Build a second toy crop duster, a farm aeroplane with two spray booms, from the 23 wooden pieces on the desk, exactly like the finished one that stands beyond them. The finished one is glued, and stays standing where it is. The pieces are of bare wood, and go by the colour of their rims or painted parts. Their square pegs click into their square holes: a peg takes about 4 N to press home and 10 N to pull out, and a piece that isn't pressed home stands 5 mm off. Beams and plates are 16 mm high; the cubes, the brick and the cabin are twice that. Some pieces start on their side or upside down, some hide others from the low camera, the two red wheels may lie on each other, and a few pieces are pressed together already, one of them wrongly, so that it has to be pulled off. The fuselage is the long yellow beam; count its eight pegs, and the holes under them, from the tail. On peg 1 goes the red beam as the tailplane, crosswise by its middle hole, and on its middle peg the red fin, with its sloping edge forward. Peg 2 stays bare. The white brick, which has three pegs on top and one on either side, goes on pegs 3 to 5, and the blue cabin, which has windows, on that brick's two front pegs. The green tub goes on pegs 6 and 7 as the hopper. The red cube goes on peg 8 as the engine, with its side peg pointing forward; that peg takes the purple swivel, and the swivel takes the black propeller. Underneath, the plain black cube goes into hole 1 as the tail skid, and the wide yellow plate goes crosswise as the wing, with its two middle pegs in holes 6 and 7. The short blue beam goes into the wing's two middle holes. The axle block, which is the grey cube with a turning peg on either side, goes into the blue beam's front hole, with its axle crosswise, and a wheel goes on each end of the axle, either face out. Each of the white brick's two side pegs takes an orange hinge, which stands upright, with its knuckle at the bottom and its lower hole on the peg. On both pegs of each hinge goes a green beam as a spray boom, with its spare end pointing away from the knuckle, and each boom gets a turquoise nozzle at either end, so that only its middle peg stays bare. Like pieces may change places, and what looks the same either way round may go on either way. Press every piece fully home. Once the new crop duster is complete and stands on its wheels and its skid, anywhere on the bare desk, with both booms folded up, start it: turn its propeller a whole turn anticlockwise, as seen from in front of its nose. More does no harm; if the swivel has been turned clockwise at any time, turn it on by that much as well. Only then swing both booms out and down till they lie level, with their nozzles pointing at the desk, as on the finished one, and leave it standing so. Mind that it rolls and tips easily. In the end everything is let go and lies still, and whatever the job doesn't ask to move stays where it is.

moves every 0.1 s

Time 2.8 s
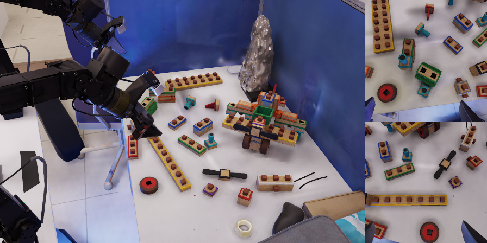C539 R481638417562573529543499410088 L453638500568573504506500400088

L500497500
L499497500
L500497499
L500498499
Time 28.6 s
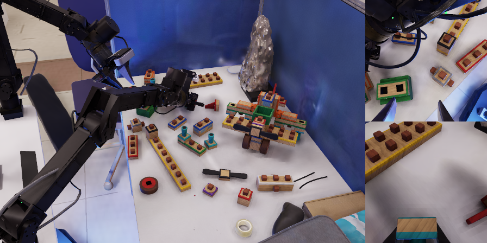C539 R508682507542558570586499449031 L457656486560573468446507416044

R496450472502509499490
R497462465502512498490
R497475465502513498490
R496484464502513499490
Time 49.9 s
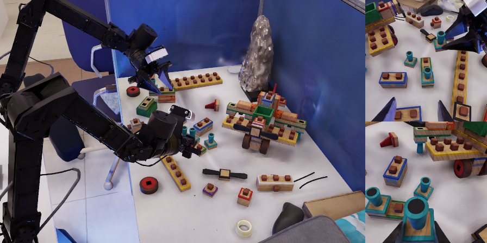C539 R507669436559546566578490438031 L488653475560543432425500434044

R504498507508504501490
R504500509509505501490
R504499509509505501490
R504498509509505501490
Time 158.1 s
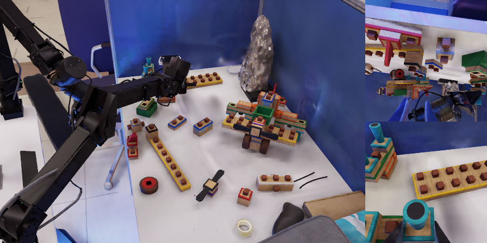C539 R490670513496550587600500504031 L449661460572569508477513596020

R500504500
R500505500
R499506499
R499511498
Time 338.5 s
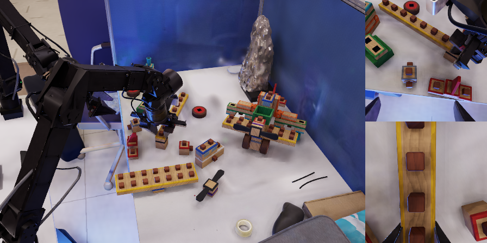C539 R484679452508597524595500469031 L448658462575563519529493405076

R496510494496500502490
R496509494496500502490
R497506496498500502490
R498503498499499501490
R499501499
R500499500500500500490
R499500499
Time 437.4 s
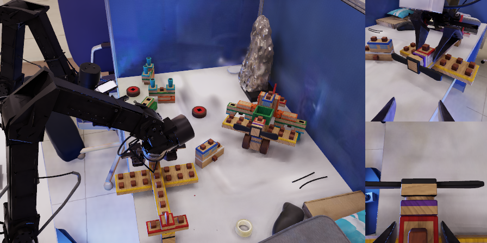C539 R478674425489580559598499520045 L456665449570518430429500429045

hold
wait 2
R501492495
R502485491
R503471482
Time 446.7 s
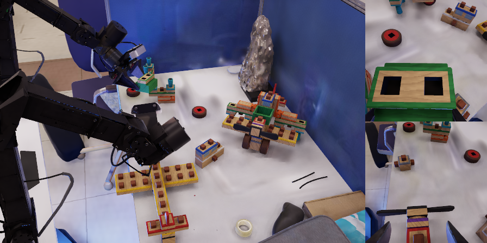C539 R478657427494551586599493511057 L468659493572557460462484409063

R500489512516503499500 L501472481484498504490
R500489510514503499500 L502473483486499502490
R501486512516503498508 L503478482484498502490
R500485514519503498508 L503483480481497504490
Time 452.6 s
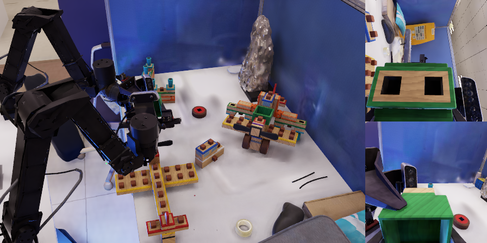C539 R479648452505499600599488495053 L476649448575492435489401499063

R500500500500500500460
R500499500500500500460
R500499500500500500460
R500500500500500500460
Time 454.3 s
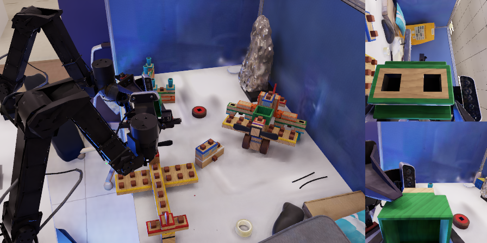C539 R479648452505499600599489495052 L474649449576492435489401499076

L483502514
L485500512
L487501509
L489502507
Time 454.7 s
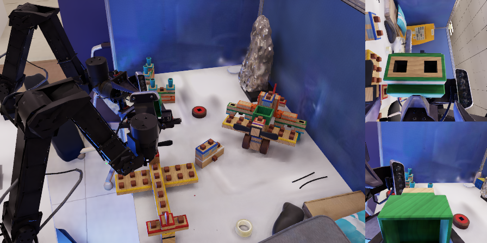C539 R479648452505499600599489495052 L470649453576492435489401499076

L491502506
L492501505
L493501505
L493501505
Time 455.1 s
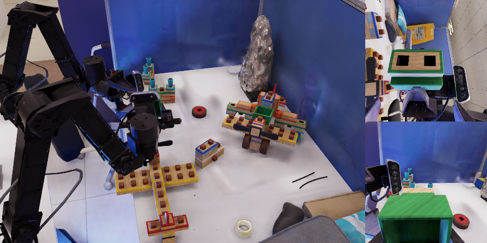C539 R479648452505499600599489495052 L467649456576492435489401499076

L493501505
L494501503
L496501501
L498501500
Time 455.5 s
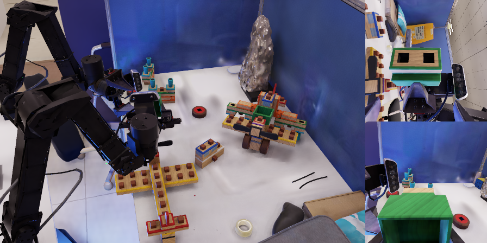C539 R479648452505499600599489495052 L466649457576492435488401499076

hold
hold
hold
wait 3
R501496493492499500490
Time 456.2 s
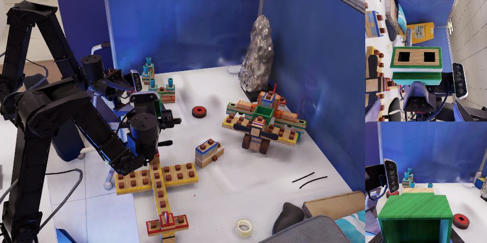C539 R479648452505501600599488495052 L465649457575492435489401499076

R501492486483499500490
R502493482478499500490
R500502481476499501490
R498509480475498502490
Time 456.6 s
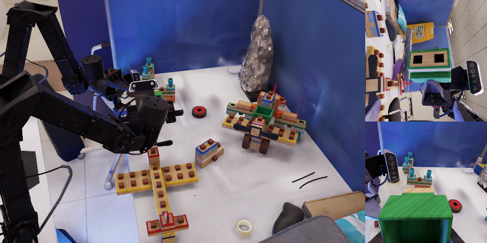C539 R480643446504524597599486499052 L465649457575492435489401499076

R498508479475498502490
R498508479475498502490
R497508478475498502490
R496508477475498501490
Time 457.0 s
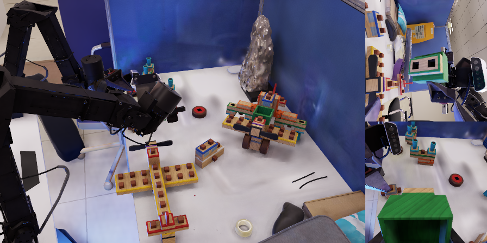C539 R481644439503551586599486505052 L465649457575492435489401499076

R496507477476498501490
R496507477476498502490
R496508477476499503490
R496509476476499503490
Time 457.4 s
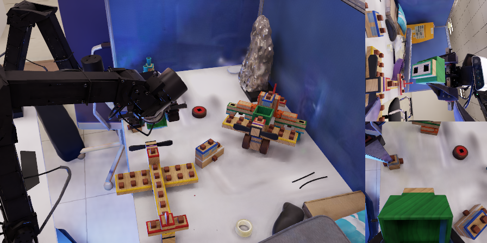C539 R482644432503573568599487510052 L465649457575492435489401499076

R495509476476498502490
R495509477476498502490
R495509477476498502490
R495510476476499503490
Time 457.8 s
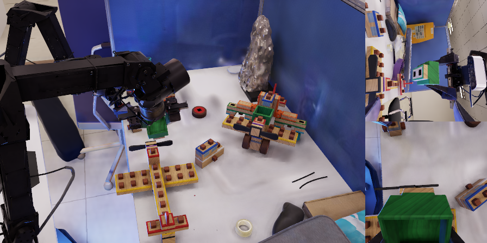C539 R483646424503589545598490515052 L465649457575492435489401499076

R495511475475499503490
R495515475476499503490
R495516477478499502490
R495512483484499502490
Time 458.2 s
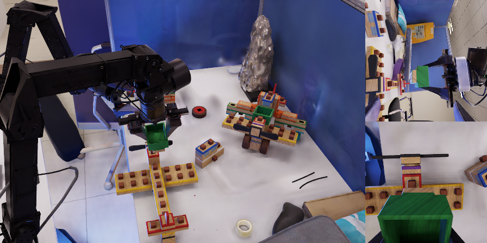C539 R483651417502598519598495518052 L465649457575492435489401499076

R495510487488499502490
R495510489490499502490
R495511490491499502490
R495510491492499503490
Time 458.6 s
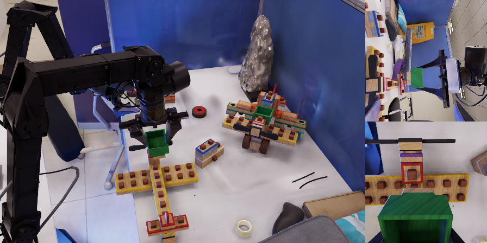C539 R483654414503600509598496519052 L465649457575492435489401499076

R495509491493500503490
R495509492493500503490
R495508492493500502490
R494508492493500503490
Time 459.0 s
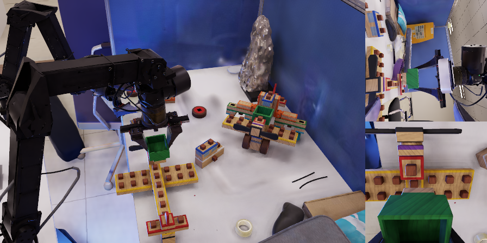C539 R483656413503600504598497520052 L465649457575492435489401499076

R494505494495500503490
R494503495497500503490
R494501496498500503490
R494501496498500503490
R494501496498500503490
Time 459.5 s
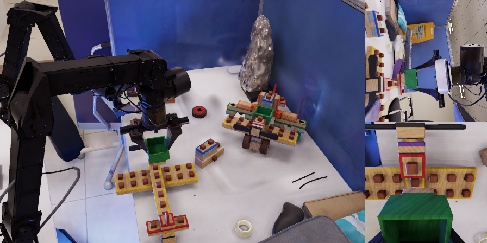C539 R483657412502600501598498520052 L465649457575492435489401499076

R494501496498500502490
R496501498
R497501499
hold
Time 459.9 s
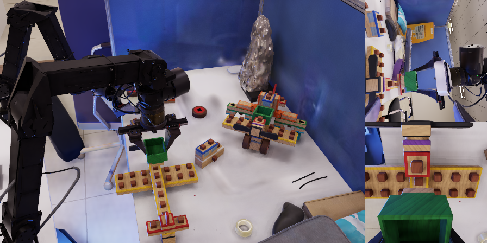C539 R482657412501600500598499521052 L465649457575492435489401499076

hold
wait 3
R500508500
R500515500
R501516501501501500490
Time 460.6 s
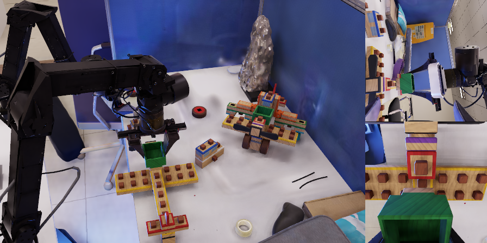C539 R481661411499600499598501520052 L465649457575492435489401499076

R502513503
R502511503
R502509502
R502509502
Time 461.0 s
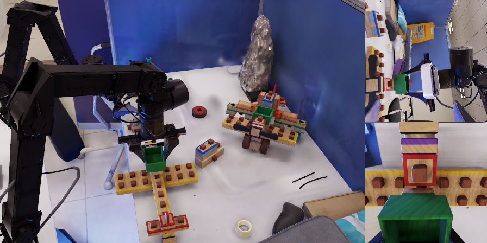C539 R481665411500600499598500520052 L465649457575492435489401499076

R502509502
R501506502
R501506502
R501507502
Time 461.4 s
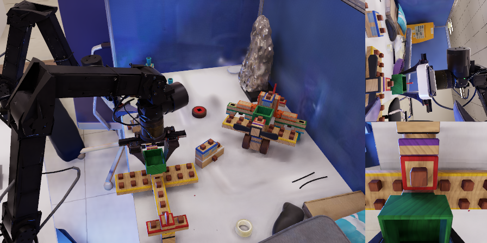C539 R481667411500600499598500520052 L465649457575492435489401499076

R502506502
R502504502
R501502502
R501502501
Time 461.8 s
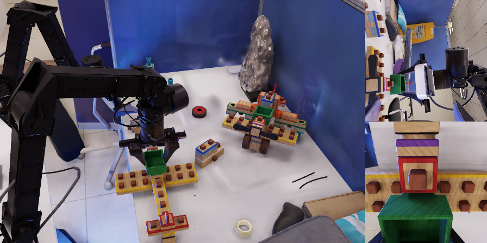C539 R481668411500600499598500520052 L465649457575492435489401499076

R501502501
R501501502
hold
hold
hold
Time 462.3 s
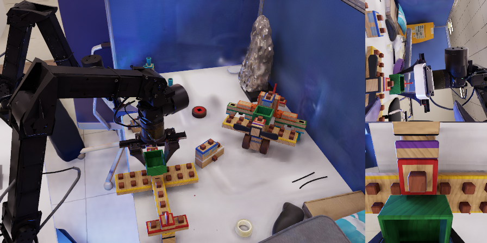C539 R481668411500600500598500520052 L465649457575492435489401499076

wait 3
R501500500
R500501500
R500502500
R500502500
R500503500
R499503499
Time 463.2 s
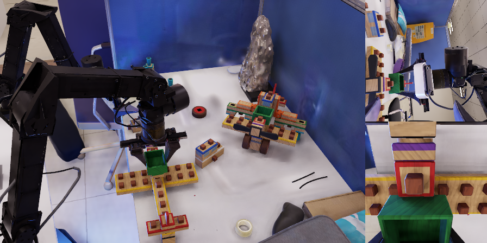C539 R482668412500600500598500520052 L465649457575492435489401499076

R499503499
R499503499
R499504499
R499505499
R499507499
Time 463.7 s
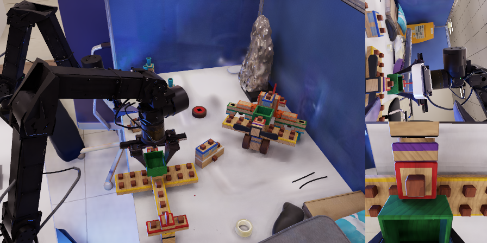C539 R481670412500600500598500520052 L465649457575492435489401499076

R500504500
R500502500
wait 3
R500505499
R499508499499500501490
R498509498
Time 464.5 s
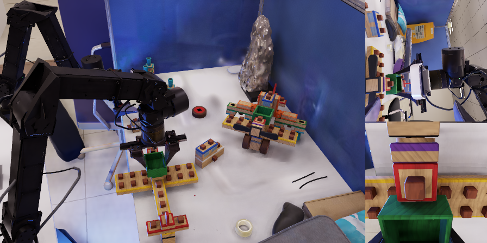C539 R481670412500600500598500520052 L465649457575492435489401499076

R498510497499500502490
R497511497498500502490
R496510497498500503490
R496509496497500503490
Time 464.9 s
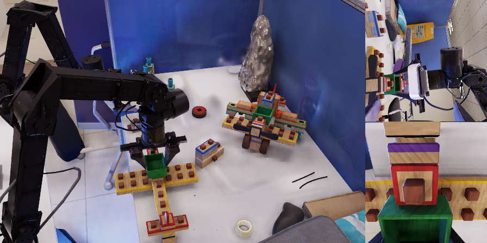C539 R481671412500600501598500519052 L465649457575492435489401499076

R496510496497500503490
R496509496498500502490
R497508496
R498505498
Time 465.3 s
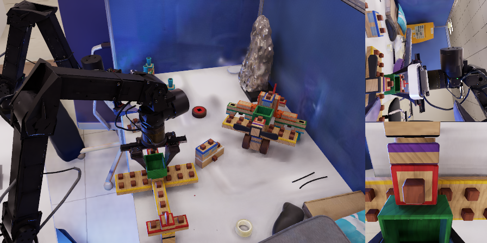C539 R481671412499600500598500519052 L465649457575492435489401499076

R499503499499500500490
R499501499
R501500499500500499490
hold
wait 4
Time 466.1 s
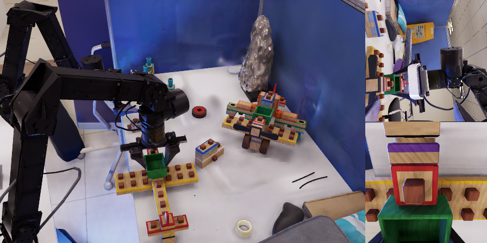C539 R481671412500600501598500519052 L465649457575492435489401499076

hold
R500500500500500500515
R500500500500500500515
R500500500500500500514
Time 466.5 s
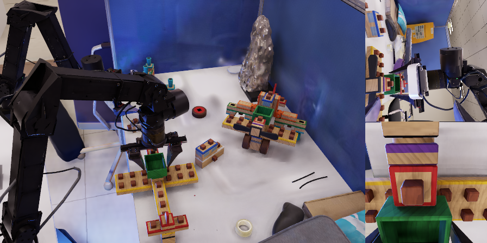C539 R481672412500600501598500519063 L465649457575492435489401499076

hold
hold
hold
hold
R499490500
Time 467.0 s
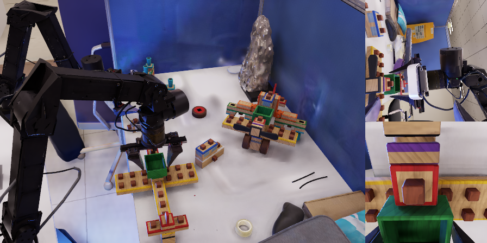C539 R481671412500600500598500519066 L465649457575492435489401499076

R500482500
R499467499
R498455498
R497467498
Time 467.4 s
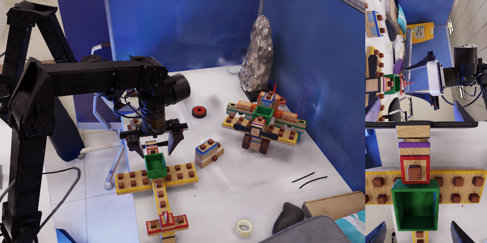C539 R482660412501600501598499519066 L465649457575492435489401499076

R496487498
R497500498
hold
hold
R507494505503507499500 L504496510508501502500
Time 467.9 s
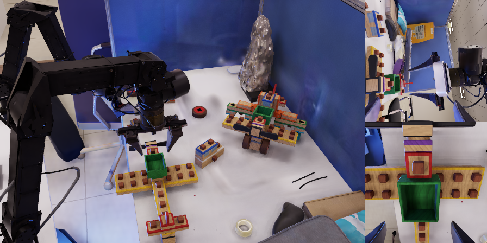C539 R482658412500600501598500519066 L465649457575493434489401498076

R514488509506514498500 L507492519516501504500
R519488512508519498500 L510493525522502505495
R519491512508520499500 L509500525523502507495
R520495513508521499495 L507506524524503508494
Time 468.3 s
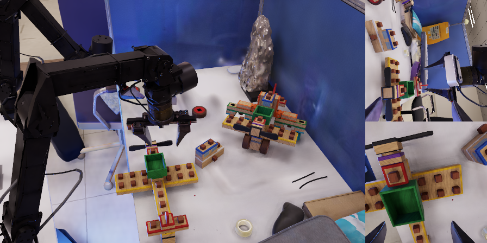C539 R488654415504600508600496497065 L470645467574512434493404475072

R521496514509521498495 L507505524524503508500
R521497515509521497495 L506505525524503508500
R522497515509521497500 L505505525523503508500
R522499515510521497500 L505506526523503507500
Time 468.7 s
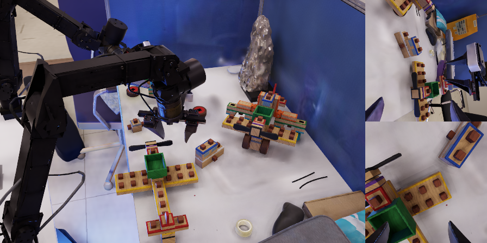C539 R495653420510598515596495471060 L473644476571535439499414449070

R523500515510521497500 L506507526524503507500
R523501515510521497500 L506509527524503508495
R523503515509521497500 L505510527524502508495
R524506515510521497500 L505510528523502508495
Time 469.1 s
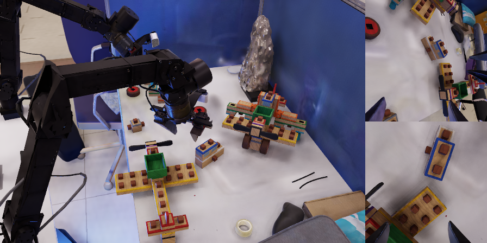C539 R502655423516597520587496451060 L477644485567554449502430429066

R525510515510521496500 L506510527523503508500
R524520514509520496494 L505511526522503508500
R522529513508519497494 L503511525521502507500
R518525510506514497500 L501509519516502506500
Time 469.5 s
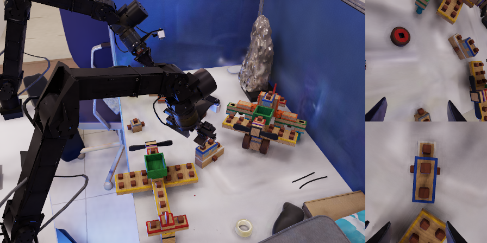C539 R509663427524594524572499431055 L480647495562570464504451413063

R512510506504508497500 L503510521517502506500
R508499504503503497500 L505512524520502507500
R505497503502501498500 L506519528522502507494
R504497502 L504522526521502507494
